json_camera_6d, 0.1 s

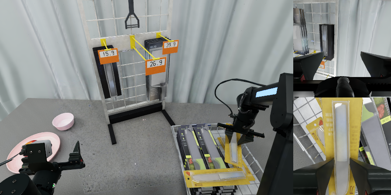R 387 200 673, 2 82 58, -91 -22 34, 30. L -262 154 481, -5 -52 85, -100 9 0, 86. Camera 709, -1 -80 -60
{"right": {"position": [0.387, 0.200, 0.673], "rotation": [-0.404, 0.537, -0.741, -0.915, -0.217, 0.341], "gripper": 0.030}, "left": {"position": [-0.262, 0.154, 0.481], "rotation": [0.073, 0.850, 0.522, -0.996, 0.087, -0.002], "gripper": 0.086}}

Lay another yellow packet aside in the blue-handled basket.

{"right": {"position": [0.423, 0.196, 0.697], "rotation": [-0.060, 0.589, -0.806, -0.998, -0.018, 0.062], "gripper": 0.000}, "left": {"position": [-0.262, 0.154, 0.481], "rotation": [0.073, 0.850, 0.522, -0.996, 0.087, -0.002], "gripper": 0.086}}
